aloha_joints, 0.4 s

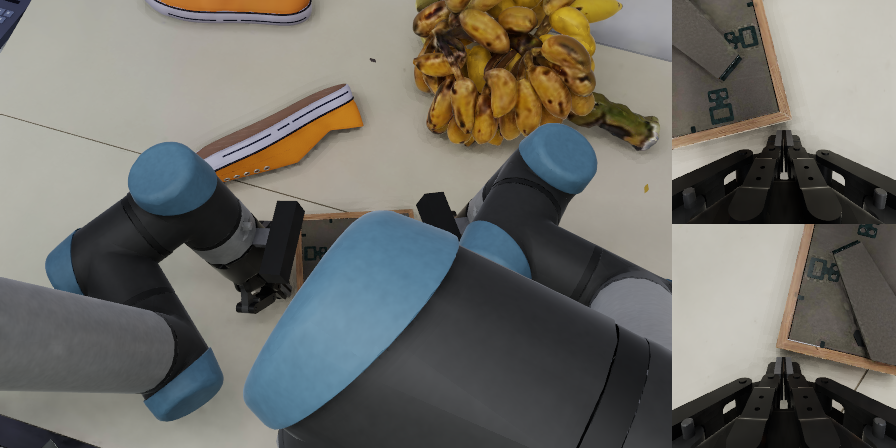R joints -193 -67 120 -130 -77 -139, 470 -165 29, -18 27 -95, 83 56 0, 1. L joints -219 -68 138 -174 -103 43, 397 30 28, 4 -32 -95, -99 -11 -1, 1. Camera 100 -140 941, 40 13 -91, 30 -95 0
[-3.819, -1.189, 2.414, -3.036, -1.796, 0.748, 0.02, -3.368, -1.168, 2.102, -2.261, -1.348, -2.418, 0.02]

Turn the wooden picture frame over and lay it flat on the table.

[-3.818, -1.181, 2.413, -3.044, -1.796, 0.749, 0.00, -3.365, -1.161, 2.103, -2.269, -1.347, -2.416, 0.00]
